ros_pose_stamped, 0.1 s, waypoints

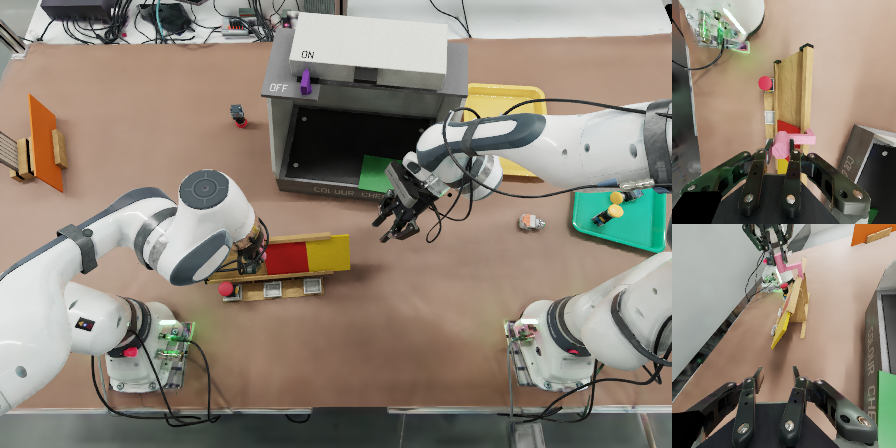R 228 -89 135, -41 59 -69, 91 32 -27, 47. L 150 204 208, 0 -1 -100, 100 8 -1, 26. Camera -88 16 1042, 35 1 -94, 0 -100 -1
right_pose: {position: {x: 0.2277, y: -0.0892, z: 0.1350}, orientation: {x: -0.572, y: -0.720, z: -0.113, w: 0.377}}
right_gripper: {position: 0.0466}
left_pose: {position: {x: 0.1504, y: 0.2038, z: 0.2076}, orientation: {x: 0.677, y: 0.736, z: -0.005, w: 0.001}}
left_gripper: {position: 0.0264}

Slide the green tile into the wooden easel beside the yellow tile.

right_pose: {position: {x: 0.2508, y: -0.0968, z: 0.1492}, orientation: {x: -0.550, y: -0.767, z: -0.107, w: 0.313}}
right_gripper: {position: 0.0528}
left_pose: {position: {x: 0.1501, y: 0.2032, z: 0.1970}, orientation: {x: 0.676, y: 0.737, z: 0.000, w: 0.001}}
left_gripper: {position: 0.0004}
